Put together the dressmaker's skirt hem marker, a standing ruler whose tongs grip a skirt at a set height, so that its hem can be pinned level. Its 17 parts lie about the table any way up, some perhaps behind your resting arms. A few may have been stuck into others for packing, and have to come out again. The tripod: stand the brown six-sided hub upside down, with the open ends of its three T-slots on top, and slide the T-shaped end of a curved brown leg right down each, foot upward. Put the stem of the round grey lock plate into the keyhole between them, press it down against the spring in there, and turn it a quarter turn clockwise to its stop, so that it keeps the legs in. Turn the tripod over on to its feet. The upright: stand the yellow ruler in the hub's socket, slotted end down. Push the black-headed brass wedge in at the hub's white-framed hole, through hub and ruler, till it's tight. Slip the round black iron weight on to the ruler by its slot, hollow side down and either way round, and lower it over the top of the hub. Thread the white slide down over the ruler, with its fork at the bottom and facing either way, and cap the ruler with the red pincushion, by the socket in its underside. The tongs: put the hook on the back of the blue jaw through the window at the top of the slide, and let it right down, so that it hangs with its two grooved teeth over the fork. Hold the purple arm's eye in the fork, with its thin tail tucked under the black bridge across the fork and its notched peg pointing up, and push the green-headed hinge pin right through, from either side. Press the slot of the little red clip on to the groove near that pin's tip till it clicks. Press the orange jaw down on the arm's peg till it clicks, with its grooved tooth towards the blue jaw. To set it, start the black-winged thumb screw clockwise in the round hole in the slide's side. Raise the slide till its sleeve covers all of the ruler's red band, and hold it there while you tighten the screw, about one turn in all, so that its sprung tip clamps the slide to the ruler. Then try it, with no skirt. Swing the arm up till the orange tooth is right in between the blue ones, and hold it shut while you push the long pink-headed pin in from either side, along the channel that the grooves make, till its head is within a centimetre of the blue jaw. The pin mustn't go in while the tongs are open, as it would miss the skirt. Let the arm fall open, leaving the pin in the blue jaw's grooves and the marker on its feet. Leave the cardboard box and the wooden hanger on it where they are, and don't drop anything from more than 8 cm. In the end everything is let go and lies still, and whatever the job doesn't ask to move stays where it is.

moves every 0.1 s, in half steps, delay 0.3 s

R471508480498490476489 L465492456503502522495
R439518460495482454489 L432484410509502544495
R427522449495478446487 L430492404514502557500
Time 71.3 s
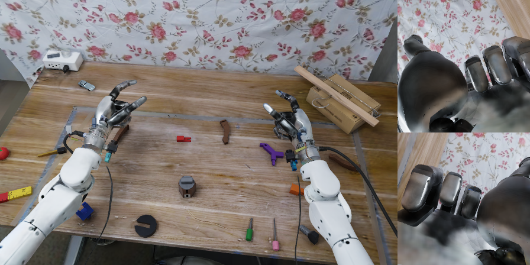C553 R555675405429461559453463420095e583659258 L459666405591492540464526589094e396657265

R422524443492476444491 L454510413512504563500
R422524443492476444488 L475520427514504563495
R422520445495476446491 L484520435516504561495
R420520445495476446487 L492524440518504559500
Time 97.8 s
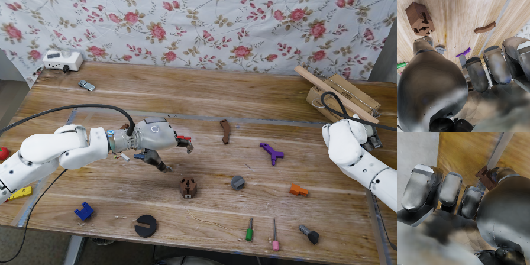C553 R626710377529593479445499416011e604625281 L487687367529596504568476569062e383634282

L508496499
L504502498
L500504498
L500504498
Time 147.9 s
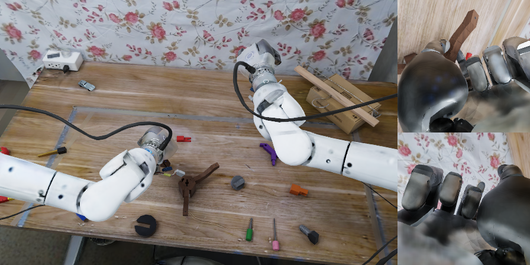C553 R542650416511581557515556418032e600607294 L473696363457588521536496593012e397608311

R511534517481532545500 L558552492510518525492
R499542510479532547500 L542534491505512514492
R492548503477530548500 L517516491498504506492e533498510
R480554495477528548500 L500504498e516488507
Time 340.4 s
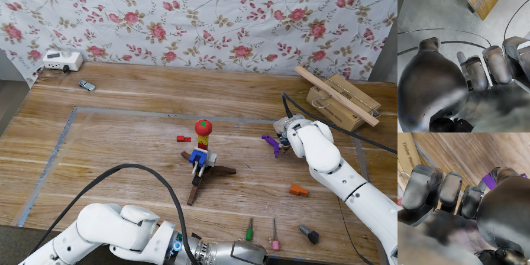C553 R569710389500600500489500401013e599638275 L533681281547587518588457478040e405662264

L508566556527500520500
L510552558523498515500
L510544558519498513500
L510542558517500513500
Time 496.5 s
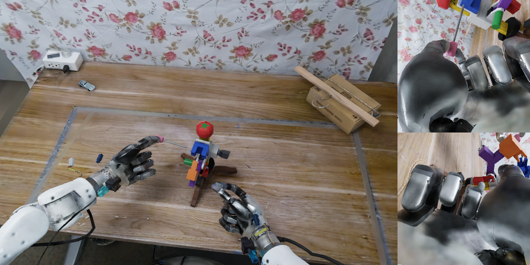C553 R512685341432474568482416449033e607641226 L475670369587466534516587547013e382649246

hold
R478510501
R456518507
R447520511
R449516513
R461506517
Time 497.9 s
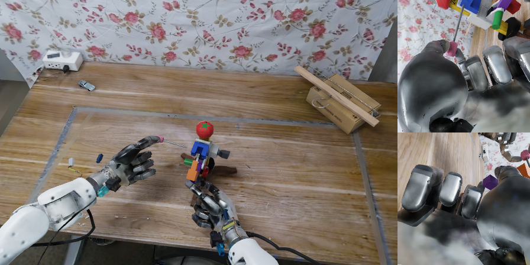C553 R496688346432474569483415450020e595655230 L475670369587466534516587547013e382649246

R503468510475500510500
R505470510475500510500
R505470512475500510500
R507470516475500510500
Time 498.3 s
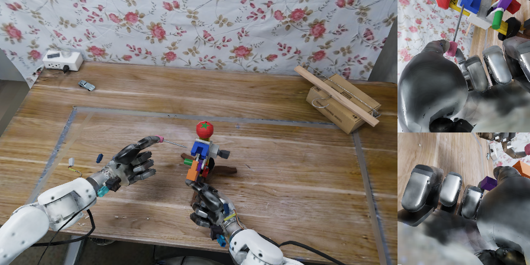C553 R496687346434483573489406468020e596653233 L475670369587466534516587547013e382649246

R507472516475498510500
R507472518476500508500
R509474519476500508500
R507480518486500505500
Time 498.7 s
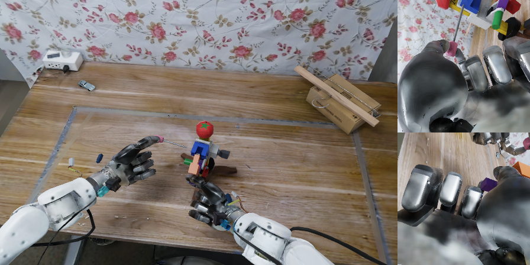C553 R496683346434495575498400493020e598651240 L475670369587466534516587547013e382649246

R507486516e509488519
R502494506e509490509
hold
hold
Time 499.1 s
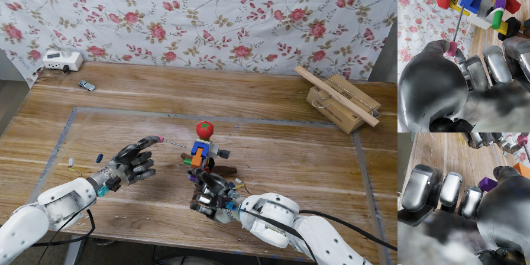C553 R497680349434502575502400504020e599650245 L475670369587466534516587547013e382649246

hold
L504502496502498502491
L510502493
L513502489502498500491
L513500491
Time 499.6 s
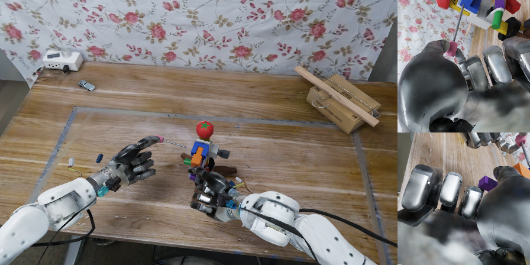C553 R497680349434502575501400503020e600649246 L475670369588466534515587547013e382649246

L508502496
hold
hold
hold
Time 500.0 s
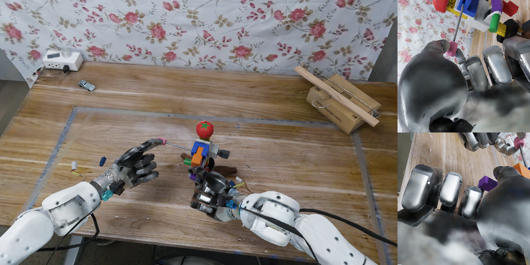C553 R497680349434502576501400503020e600649246 L477670368587466535514586548013e383650245

L504498500502498502491
L508498497
L514498495
L514500495
L508500497
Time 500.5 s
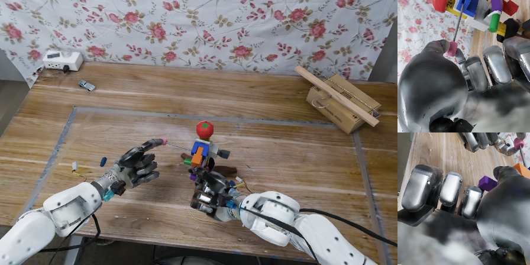C553 R497680349434502576501400503020e600649246 L477670368587467535513586549013e384650245

L504500498
L502500500
hold
L510498497
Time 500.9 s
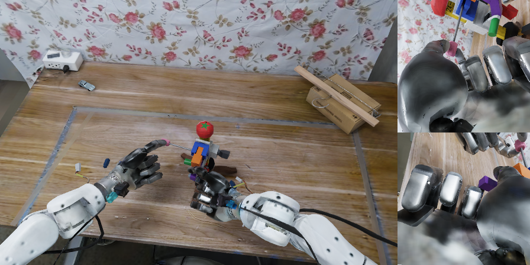C553 R497680349434502575501400503020e600649246 L479670367587466535513586549012e385651244

L518498495
L524500492
L524500492
L524498492
L524498492
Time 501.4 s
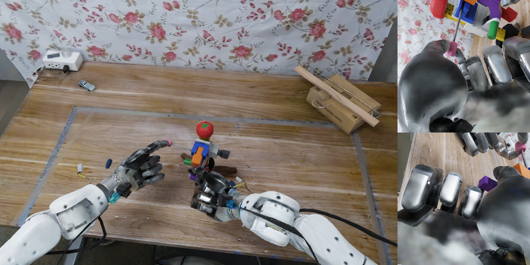C553 R497680349434502575501400503020e600649246 L481670366587467536513586549012e385652245

L524500492
L524500492
L524500492
L524500492
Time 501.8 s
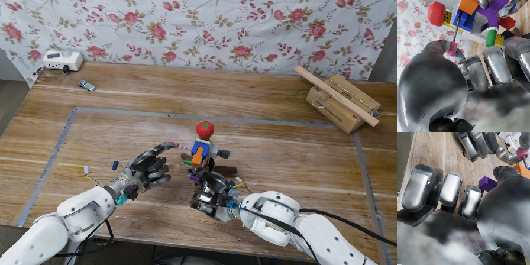C553 R497680349434502575501400503020e600649246 L485670365587467536513586549012e387654245

L516500495
L514500495
L514500495
L516500495
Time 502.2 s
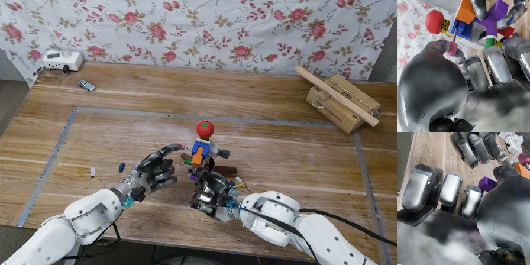C553 R497680349434502575501400503020e600649246 L489670363587466535513586549012e389655245

L516500495
L516500495
L512500495
L506500498
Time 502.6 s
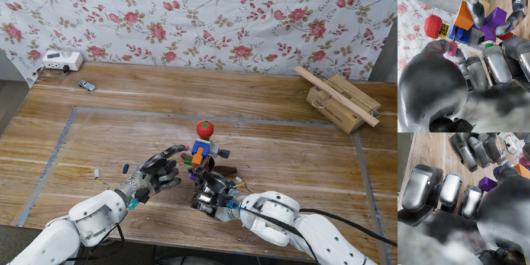C553 R497680349434502575501400503020e600649246 L492670363587466536513586549012e391656245

hold
hold
hold
L500500500500500500526
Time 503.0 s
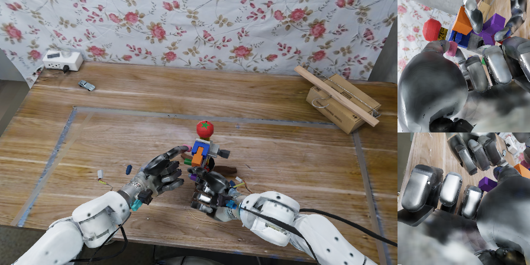C553 R497680349434502575501400503020e600649246 L493670362587466535513586549012e391657245

L500500500500500500526
L500500500500500500517
hold
L477508491
L461514486
L455520485
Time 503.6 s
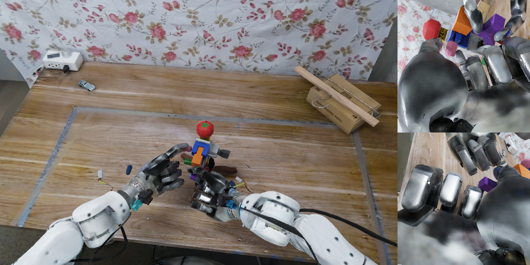C553 R497680349434502575501400503020e600649246 L493670362587466535513586549032e391657244

L471514492
L476512494
L476508494
L474510494
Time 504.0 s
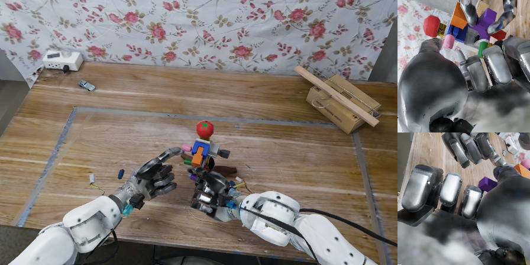C553 R497680349434502575501400503020e600649246 L488672359587466535513586549033e388654241

L478510493
L480508495
L482508495
L482508495
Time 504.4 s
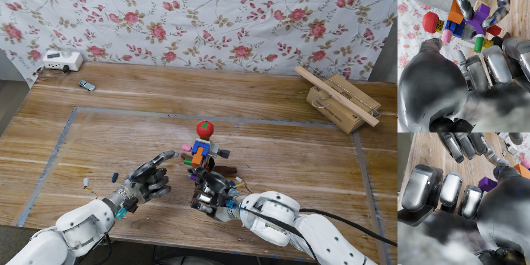C553 R497680349434502575501400503020e600649246 L485673358587466535514586549033e386652239

L482508495
L486504499
L492502501
L496500500
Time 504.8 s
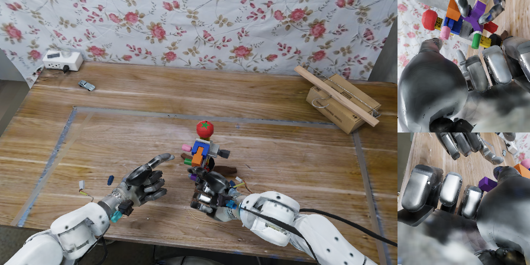C553 R497680349434502575501400503020e600649246 L482675357587466535514586549033e384651238

L496500500
L496500500
L496500502
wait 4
R500506498514500495500
R498512494526500492500
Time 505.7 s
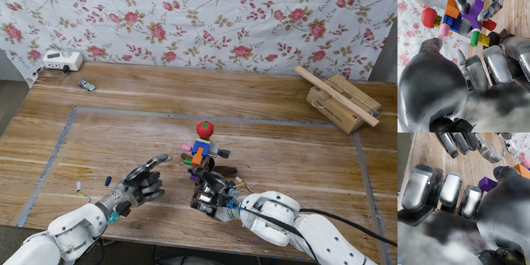C553 R497680349434502575501400503020e600649246 L480675357587466535513586549033e384650237

R495524482526500492500
R495526480523500490500
R493528480523500490500
R493526482526500492500
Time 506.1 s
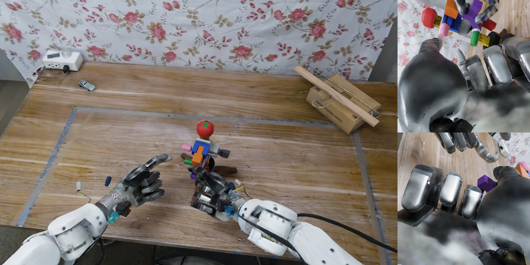C553 R497680350435494575497401489020e600650243 L480675357587466535513586549033e384650237

R493528484524500492500
R495530486522500493500
R495522490514500495500
R497524490514500495500
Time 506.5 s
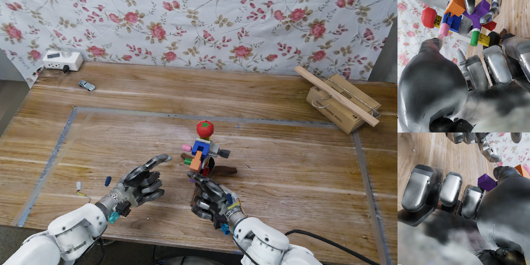C553 R497682348434483573490406468020e598652236 L480675357587466535513586549033e384650237

R498518494522500495500
R497522492514500495500
R497518492
R498506498
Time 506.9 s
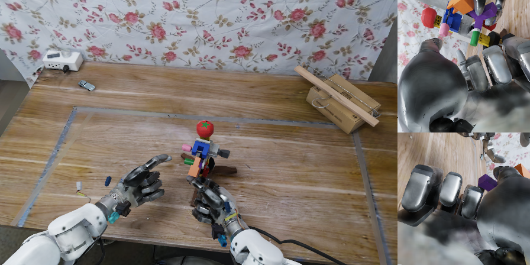C553 R497685348433475570485412454020e596653233 L480675357587466535513586549033e384650237

hold
hold
hold
hold
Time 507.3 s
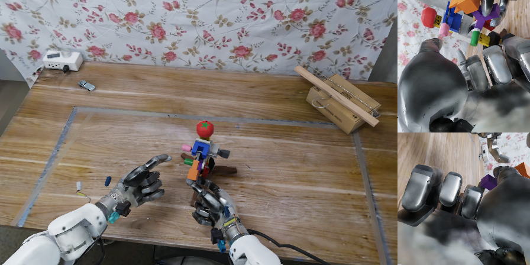C553 R496687347432474569484414451020e595654231 L480675357587466535513586549033e384650237

R500500500500500500509
R502500500500500500509
R502500498
R502502494
R519506479
R530510468
R534516466
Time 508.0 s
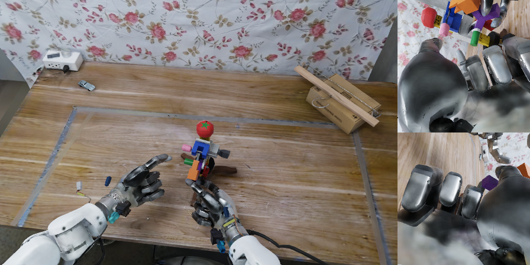C553 R496688346432474569484414451025e596654230 L480675357587466535513586549033e384650237

R521510479
R517506483
R517502485
R517506485
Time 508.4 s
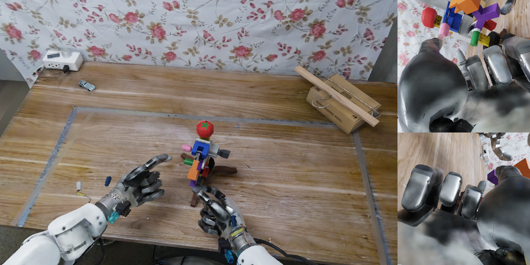C553 R501690341432474569484414451025e599650227 L480675357587466535513586549033e384650237

R515506487
R513504489
R511502489
R511502489
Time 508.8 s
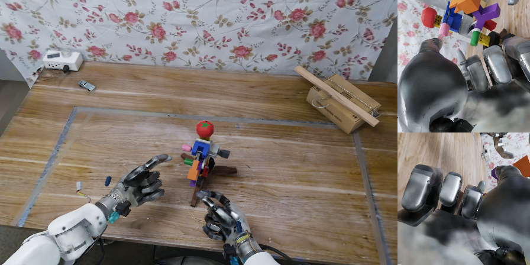C553 R504691338432473569484414451025e601648225 L480675357587466535513586549033e384650237

R511502489
R510502495
R504500498
hold
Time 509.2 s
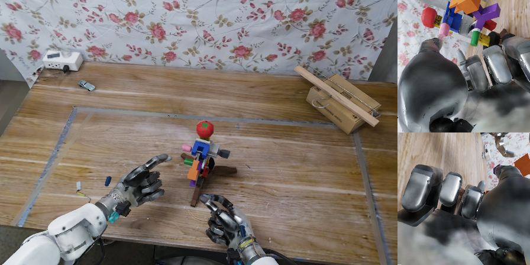C553 R506691336432474569484414451025e602647224 L480675357587466535513586549033e384650237

hold
hold
hold
hold
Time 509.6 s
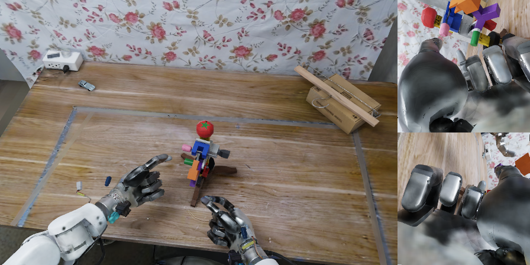C553 R506692335432474569484414451025e602646223 L480675357587466535513586549033e384650237

hold
hold
hold
hold
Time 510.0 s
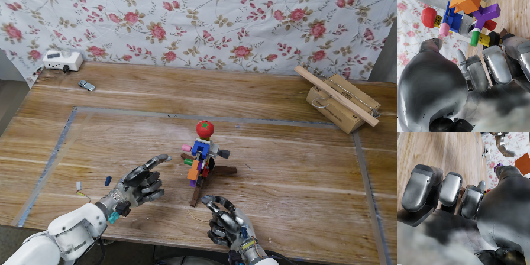C553 R507691335432474569484414451025e603646223 L480675357587466535513586549033e384650237

hold
hold
hold
hold
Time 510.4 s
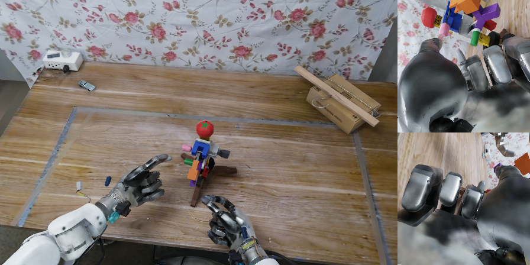C553 R507691335432474569484414451026e603646223 L480675357587466535513586549033e384650237

hold
hold
hold
hold
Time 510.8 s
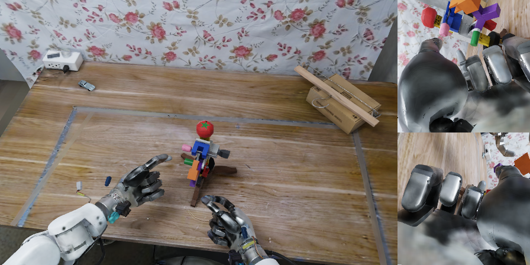C553 R507691335432474569484414451026e603646223 L480675357587466535513586549033e384650237

done
